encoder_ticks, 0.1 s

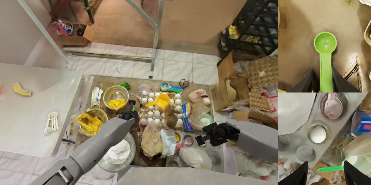R joints -6 -69 59 114 31 -26 55, 271 -319 154, -1 -2 -100, 94 34 -2, 53. L joints 4 27 -47 -81 56 35 -33, 440 121 13, 39 -5 -92, -18 -98 -2, 29. Torso joints -186. Base. Head 0 64. Camera 161 62 952, 43 0 -90, 0 -100 0
1976,1260,2716,3342,2395,1749,2672,53,2095,2357,1510,1124,2682,2441,1670,29,-186,0,0,2048,2048,2780

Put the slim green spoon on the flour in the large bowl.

1976,1260,2716,3342,2395,1749,2672,54,2094,2357,1511,1124,2684,2444,1675,20,-186,0,0,2048,2048,2780
